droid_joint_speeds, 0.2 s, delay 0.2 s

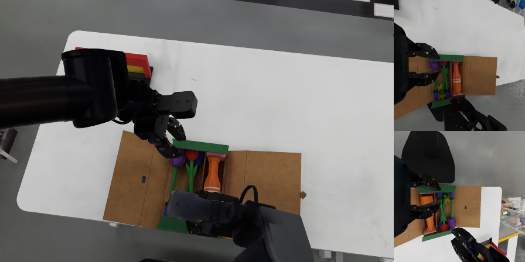R joints -15 -23 67 -126 40 74 58, 256 48 114, 12 42 -90, 99 -6 11, 36. L joints -85 42 -116 -93 46 27 -37, 416 109 119, -9 -41 -91, -100 3 9, 37. Camera 141 28 926, 37 4 -93, 12 -99 0

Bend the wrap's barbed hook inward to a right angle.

[0.57, -0.17, -0.75, -0.22, -0.42, -0.42, -0.22, 0.65, 0.00, 0.60, 0.06, -0.28, -0.23, -0.30, -0.18, 0.75]
